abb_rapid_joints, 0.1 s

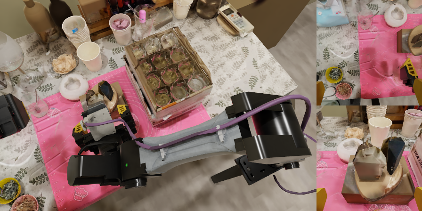R joints 73 120 83 -16 63 49, 279 139 117, 93 -1 -37, 1 -100 3, 93. L joints 12 78 97 -84 6 11, 272 313 291, 43 -1 -90, 0 -100 1, 93. Camera 30 89 685, 35 -16 -92, -42 -91 0
T_ROB_R: MoveAbsJ [73.0,120.5,82.8,-16.2,62.9,48.9], vmax, fine, tool0;
T_ROB_R: g_MoveTo 92.6;
T_ROB_L: MoveAbsJ [12.2,78.0,96.8,-84.3,5.6,11.0], vmax, fine, tool0;
T_ROB_L: g_MoveTo 93.0;

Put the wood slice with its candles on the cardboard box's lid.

T_ROB_R: MoveAbsJ [73.6,118.1,81.5,-15.6,62.4,47.8], vmax, fine, tool0;
T_ROB_R: g_MoveTo 93.0;
